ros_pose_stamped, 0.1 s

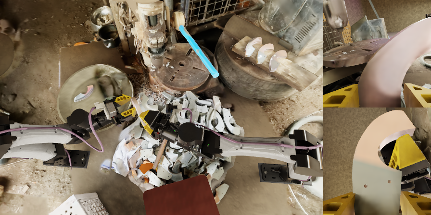R 122 103 432, 41 91 -6, -16 1 -99, 38. L 194 163 394, 49 -86 15, -85 -51 -15, 39. Camera -81 0 1021, 39 7 -92, 7 -100 -4
right_pose: {position: {x: 0.1223, y: 0.1030, z: 0.4317}, orientation: {x: -0.696, y: 0.208, z: -0.093, w: 0.680}}
right_gripper: {position: 0.0383}
left_pose: {position: {x: 0.1939, y: 0.1633, z: 0.3942}, orientation: {x: 0.535, y: -0.370, z: 0.683, w: 0.332}}
left_gripper: {position: 0.0394}

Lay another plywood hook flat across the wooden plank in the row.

right_gripper: {position: 0.0000}
left_pose: {position: {x: 0.1939, y: 0.1631, z: 0.3941}, orientation: {x: 0.535, y: -0.371, z: 0.683, w: 0.333}}
left_gripper: {position: 0.0618}
